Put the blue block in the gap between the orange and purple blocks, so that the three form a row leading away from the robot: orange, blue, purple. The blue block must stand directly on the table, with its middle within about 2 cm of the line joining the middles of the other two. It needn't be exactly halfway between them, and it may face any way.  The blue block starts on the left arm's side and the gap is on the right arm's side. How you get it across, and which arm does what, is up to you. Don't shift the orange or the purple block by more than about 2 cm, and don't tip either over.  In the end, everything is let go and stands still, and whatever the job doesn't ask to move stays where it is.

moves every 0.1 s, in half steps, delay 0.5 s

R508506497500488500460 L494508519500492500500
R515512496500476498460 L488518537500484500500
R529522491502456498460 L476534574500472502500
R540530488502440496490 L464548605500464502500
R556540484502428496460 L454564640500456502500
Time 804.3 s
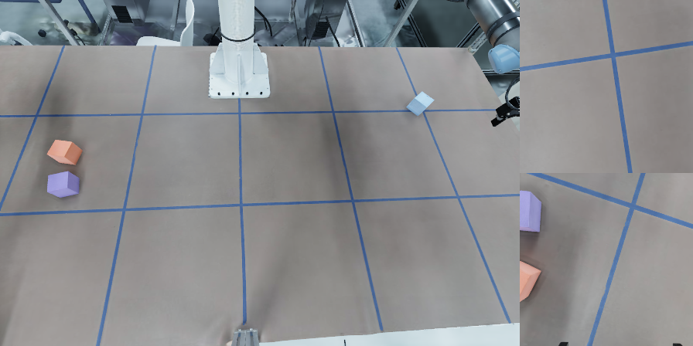C566 R298648350491600501406492468088 L702643357504600499401504510087

R567550479502420496460 L445574665500452502500
R581560477505414494460 L439582680500448504500
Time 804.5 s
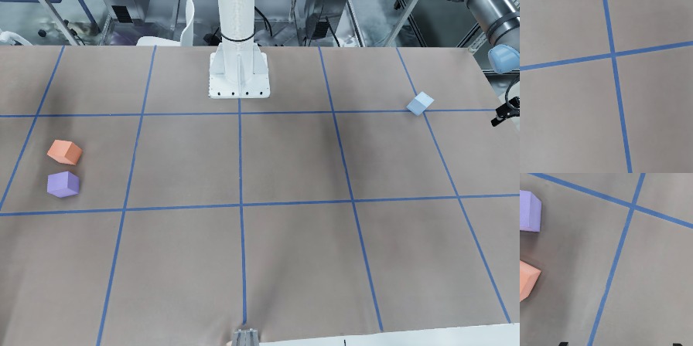C566 R299648349491600501406492466087 L702644358504600499400504509087

R592566474505412494460 L436584690500446504500
R600570471505410494466 L434586694500446504500
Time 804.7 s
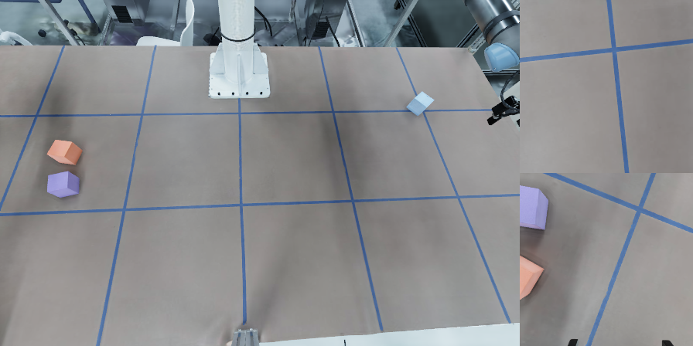C566 R300650349491600500410492457059 L700646363504600499400504503087

R604574470503410494480 L433586696500446504500
R602572469503410494492 L436584694500446504500
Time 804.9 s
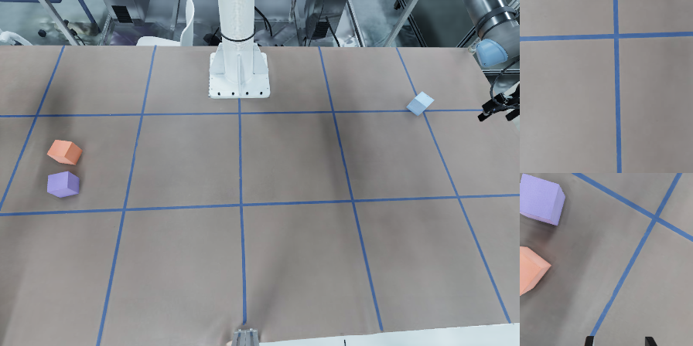C566 R305653347492600499420493440041 L697652374503600500401503490087

R598570471503410494493 L436582692498446504500
R590564474502408496500 L442574677498446504500
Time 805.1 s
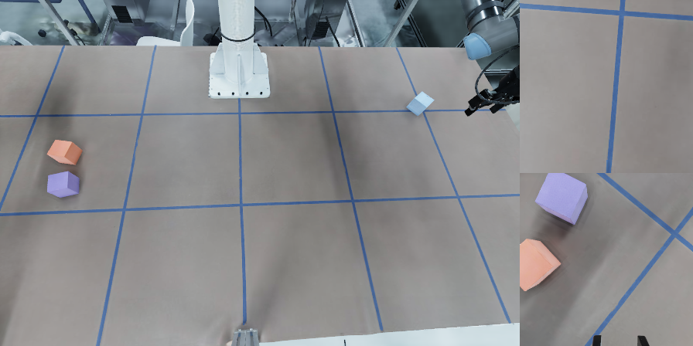C566 R308656346493600499429495430020 L694656383503600500402503482087

R583560475502408496500 L449566663500446504500
R573552478502410496500 L459552634500450504500
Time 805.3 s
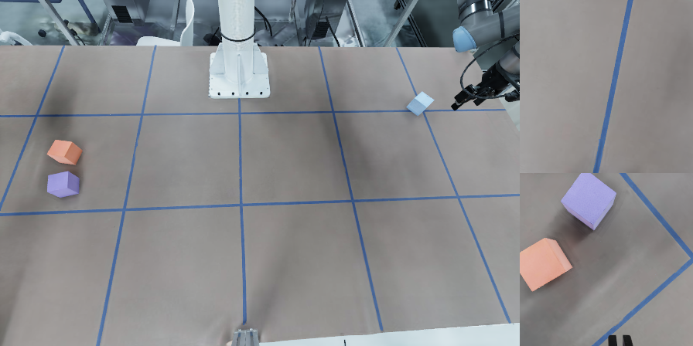C566 R316661344495600499448496415004 L689663397502600500405502468087

R565546481504412496500 L465540609500456504500
R552538484502422496500 L477526574500468504500
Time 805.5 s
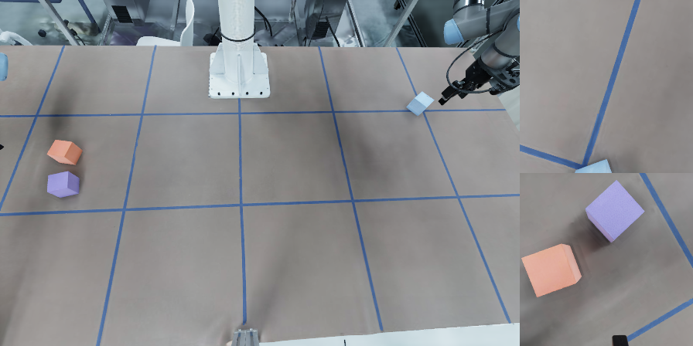C566 R320664343496600499460497408001 L686667406502600500408502461087

R544532487502432496500 L487514545500480502500
R531522491502452496500 L493506523500488502500
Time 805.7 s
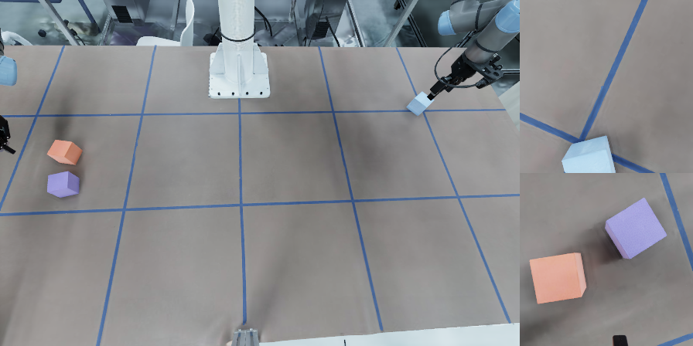C566 R327669341497600499483498401001 L681673419502600500414501448087

R521514494502468498500 L499502512500494500500
R512508497502482498500 L501500506
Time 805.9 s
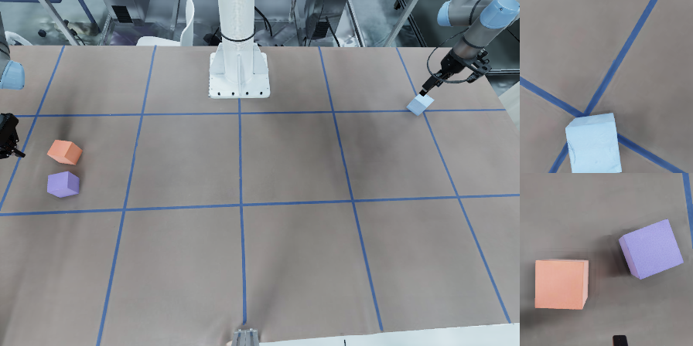C566 R331672340498600499501499400001 L679676426501600500420501440087

R506504499500490500500
R504502498
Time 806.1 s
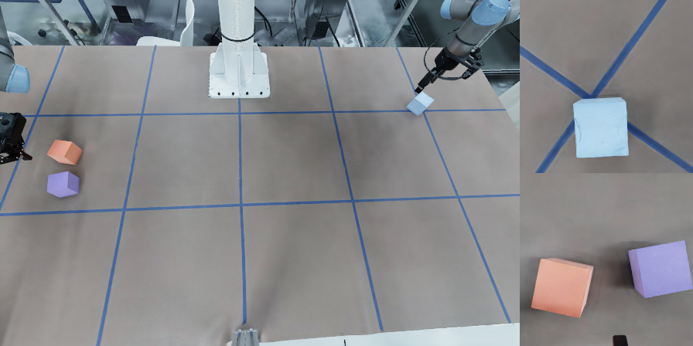C566 R333674339499600499513499401001 L678677429500600500422500437087

hold
hold
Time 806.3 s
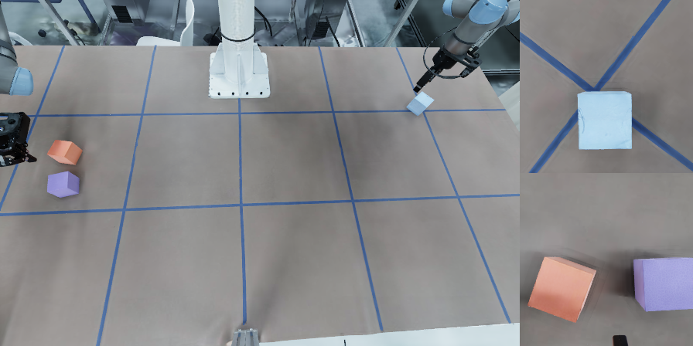C566 R334675338500600500523500403001 L678678430500600500424500435087

R516508504 L515506488
R529514507500502500500 L529512475
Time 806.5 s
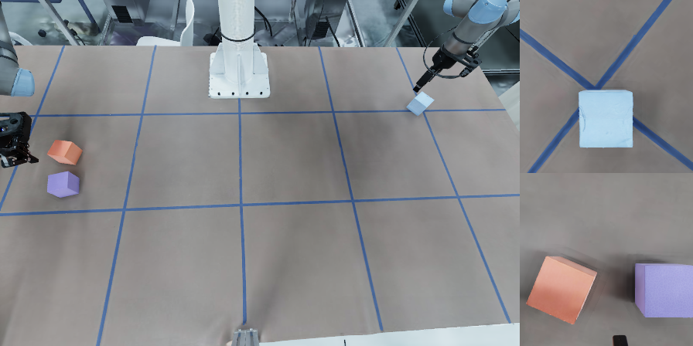C566 R335675338500600500526500403001 L678678430500600500424500435087

R543524511 L547528461
R553530514 L556542450500502502500
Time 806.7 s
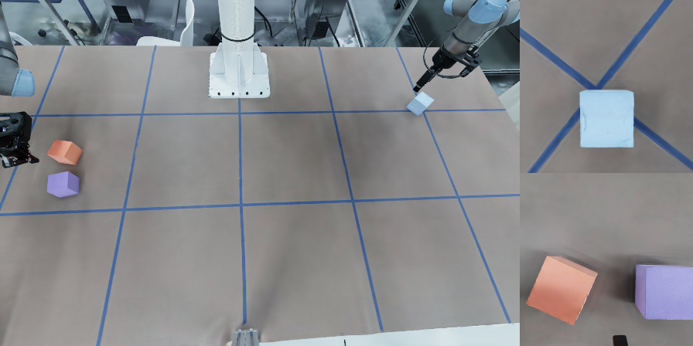C566 R335675338500600500526500404001 L678678430500600500424500435087

R557538515 L549560455
R557546515500504498500 L538574464
R545554511 L523578476
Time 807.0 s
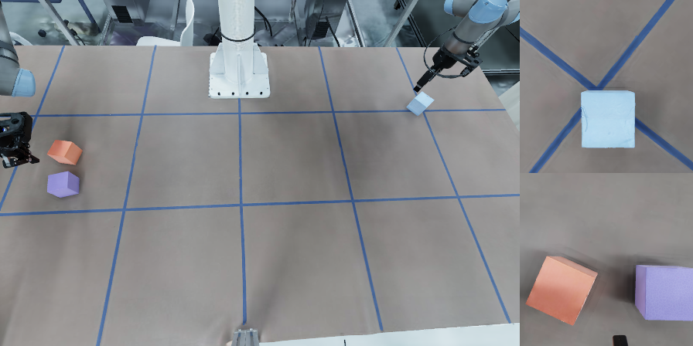C566 R336676339500600500526500404001 L680678429501600500424500435087

R531562508 L510578485
R518560504 L503568490
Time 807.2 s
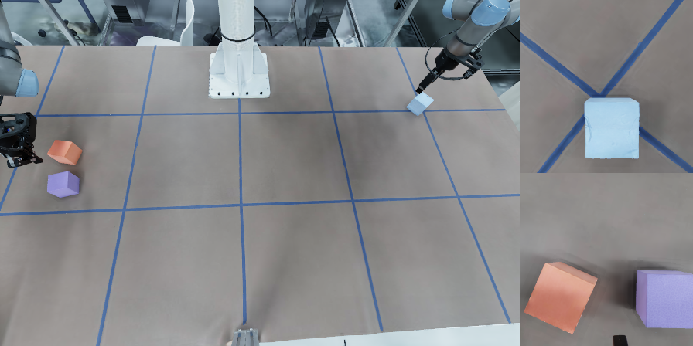C566 R338677339500600500526500403001 L682680427501600500424500435087

R510558501 L499558494
R506550501 L496540496500502500460
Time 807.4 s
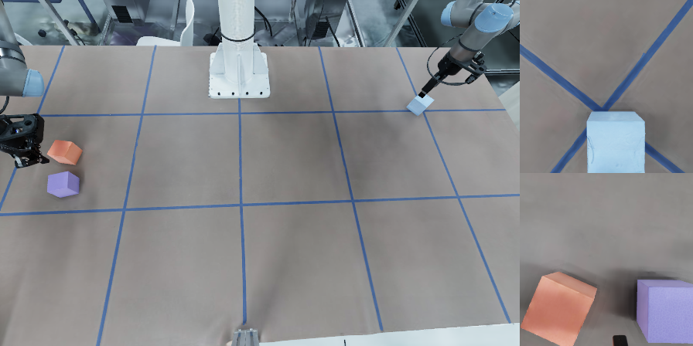C566 R342680340500600500526500403001 L686683425500600500424500435087

R502542500 L494524495500502500460
R502530500500500500540 L494512495500502500460
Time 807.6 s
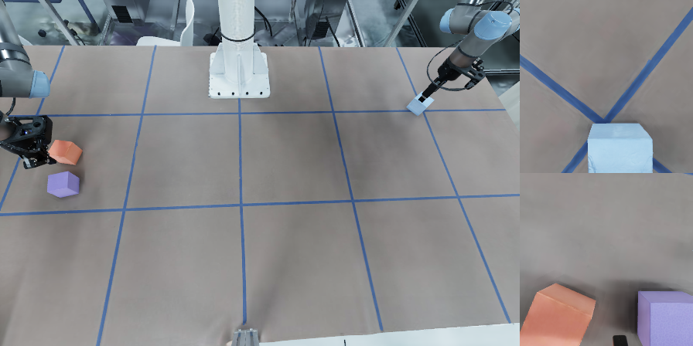C566 R345684341500600500525500403001 L687689424500600500424500435087

R500522500500500500540 L494506495
R500512500500500500540 L496504496500500500460
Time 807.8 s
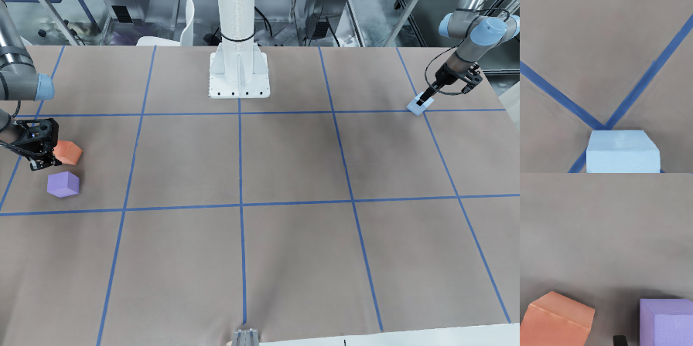C566 R346687341500600500524500403001 L688692423500600500424500435087

R500508500500500500540 L496504496500500500460
R502504500500500500540 L496502498500500500460
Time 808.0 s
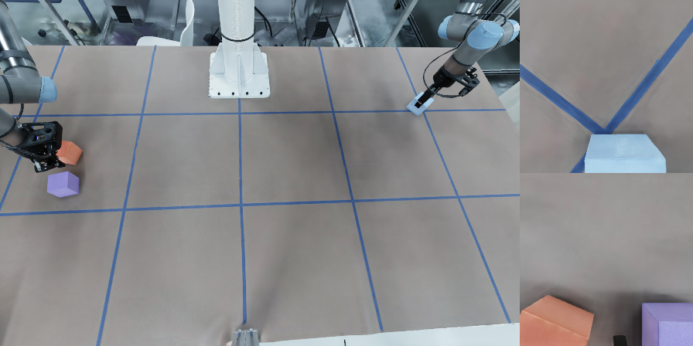C566 R346690341500600500524500403001 L688694423500600500424500435087

R502502500500500500531 L496502498500500500460
R502500500500500500520 L496502498500500500460
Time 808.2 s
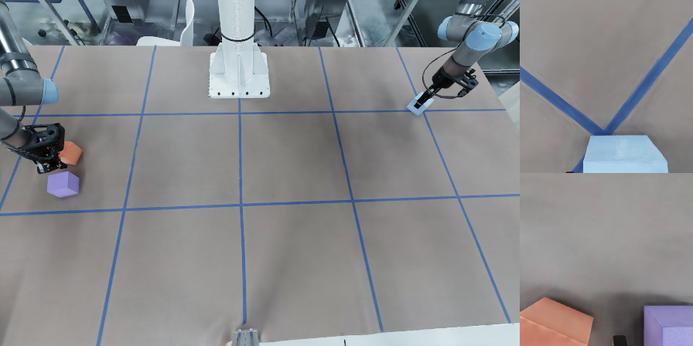C566 R346692341500600500524500403008 L687695423500600500423500436058

R500500500500500500520 L496502498
R500500500500500500507 L496502498
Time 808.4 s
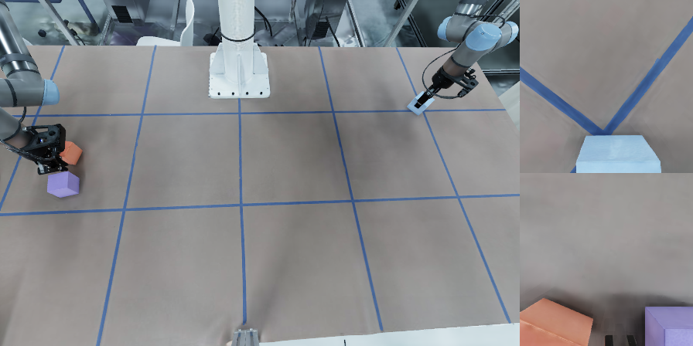C566 R346692341500600500524500403029 L687695423500600500423500436057

L496502498
L496502498
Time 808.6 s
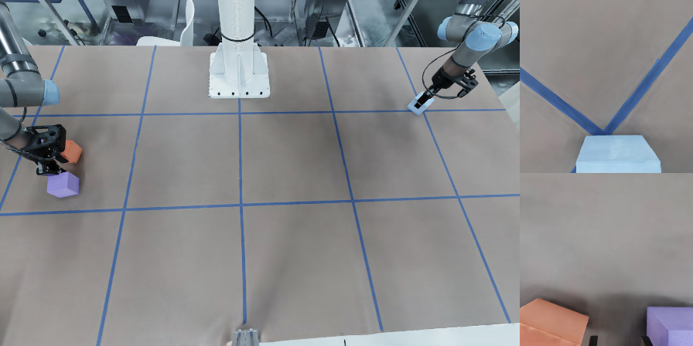C566 R346692341500600500524500403041 L687695423500600500423500436057

L496502498
L496502498
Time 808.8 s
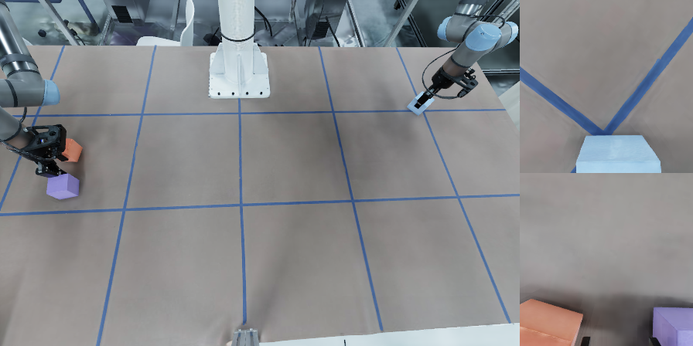C566 R346692341500600500524500403060 L687695423501600500424500436057

L496502498
L496500498
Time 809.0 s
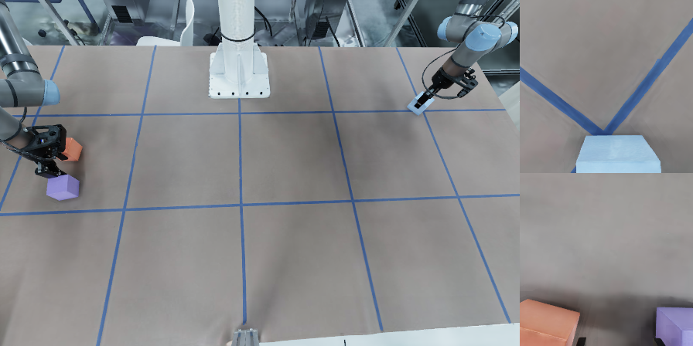C566 R346692341500600500524500403060 L687695423501600500424501436057

L496500498
R500500500500500500488 L496480498
R500500500500500500488 L494460497
R500492500500500500488 L473428491
R500484500 L455402489
R500470500 L408404479
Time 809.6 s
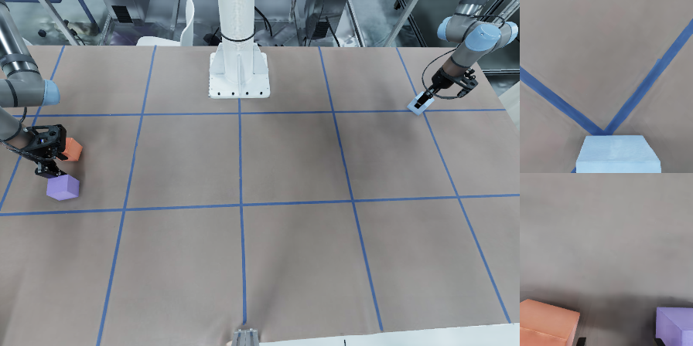C566 R346692341500600500524500403060 L687695423501600500424501435057

R500458500 L367412469500504500490
R500442500 L333436463500506500490
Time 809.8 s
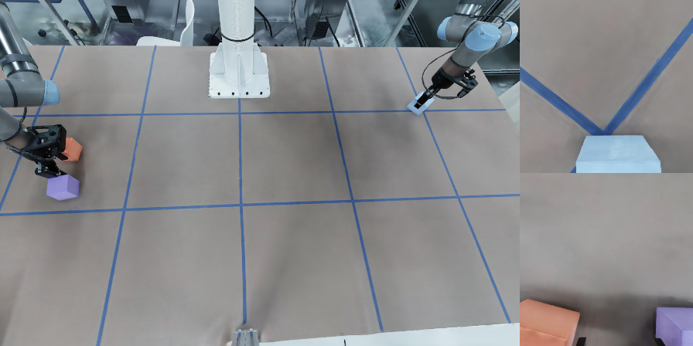C566 R346692341500600500524500403060 L687694423500600500423500436057

R500430500 L312456456500510500490
R507416505500500500539 L300474455500514500490
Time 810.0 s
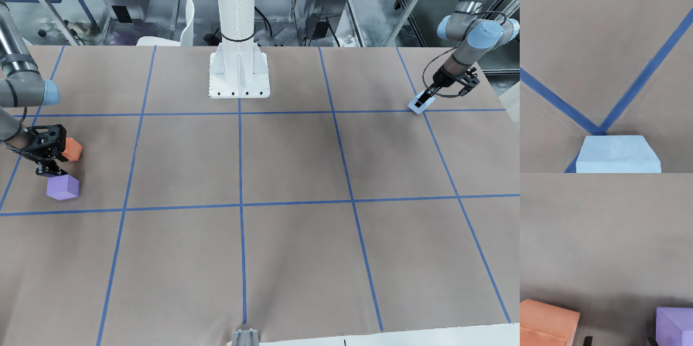C566 R346692341500600500524500403048 L684688422500600500423500436057

R517406510500500500539 L290486452500516502490
R540410521500500500539 L286492451500518502490
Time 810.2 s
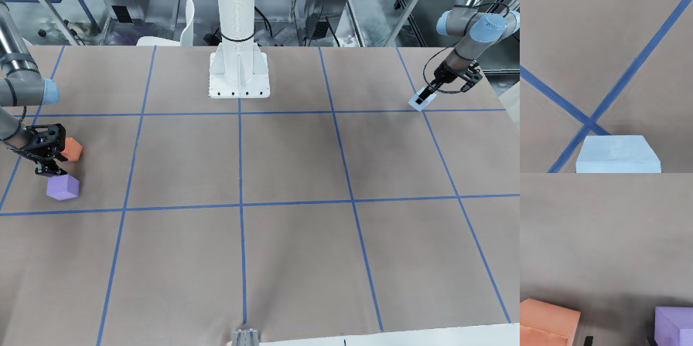C566 R346690341500600500524500403048 L679684421500600500423500436057

R559418531500500500539 L284494451500520502490
R578434541500504500525 L284496451500520500490
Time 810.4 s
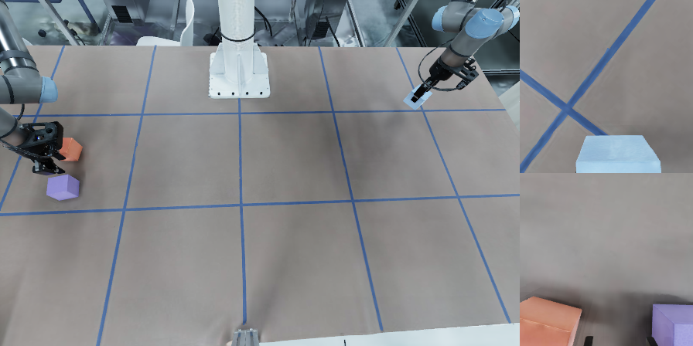C566 R346686341500600500524500403048 L666680418501600500422501437057

R591448549500508500510 L284496451500520500490
R601464554500518500500 L284496449500522500490
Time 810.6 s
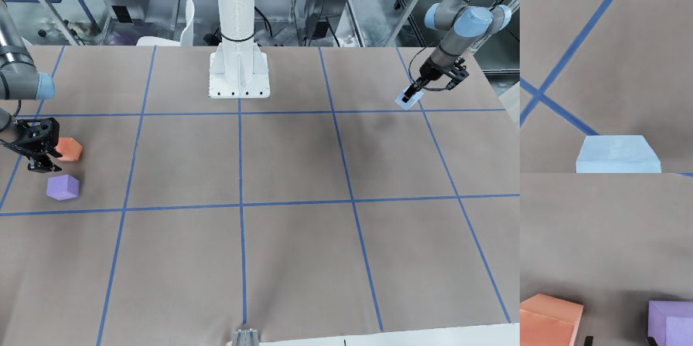C566 R347680342500600500525500403056 L654679415500600500420500440057

R604474556500528500500 L284496449500522500490
R606482558500542500500 L284496449500522500490
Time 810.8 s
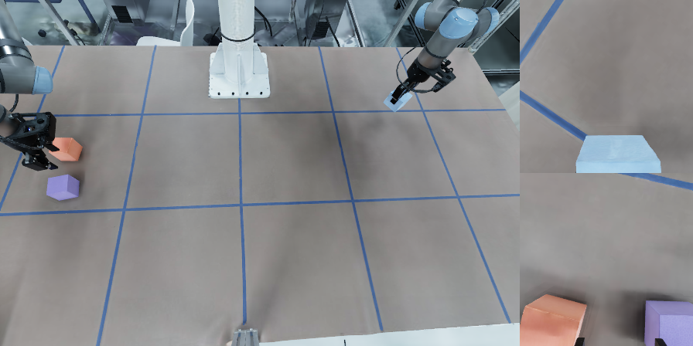C566 R350675343500600500525500403083 L641679412500600500418500443057

R608488559500552500500 L284496449500522500490
R608492559500560500500 L284496451500520500490
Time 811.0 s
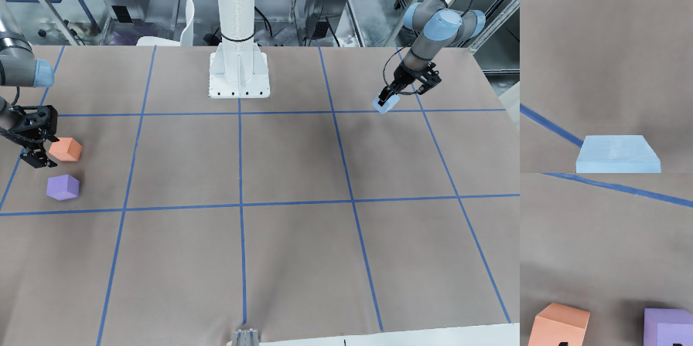C566 R355672346500600500523500403087 L628679409500600500416500446057

R610494559500564500500 L284496451500520502490
R610494559500566500500 L284496451500520502490
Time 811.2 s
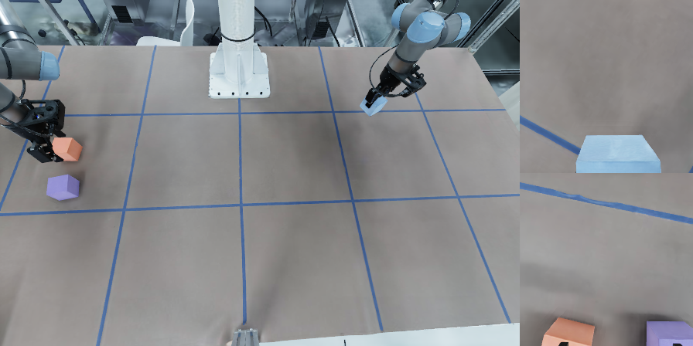C566 R360670348500600500520500402087 L618679406500600500414500449057

R612496559500568500500 L284496449500522502490
R612496559500568500500 L286498450500522500490
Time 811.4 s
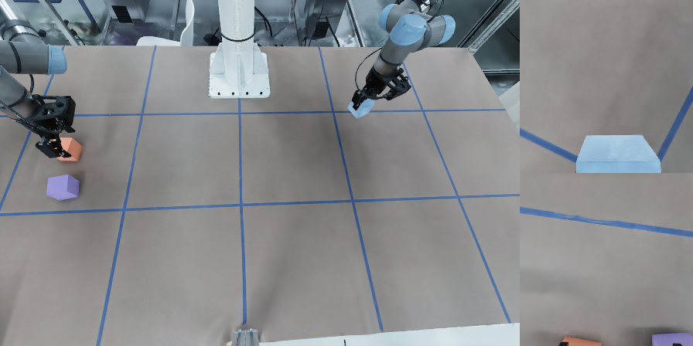C566 R367670352500600500511500401087 L605679403501600500412501453057

R612496559500568500500 L286498450500522500490
R612494559500568500500 L286498450500522500490
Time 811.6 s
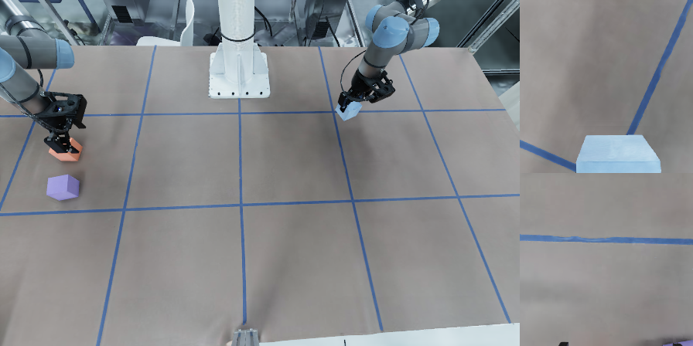C566 R373669355500600500498500400087 L592679400501600500410501457057

R610494559500568500500 L286498450500520500490
R610494559500570500500 L284498449500520500490
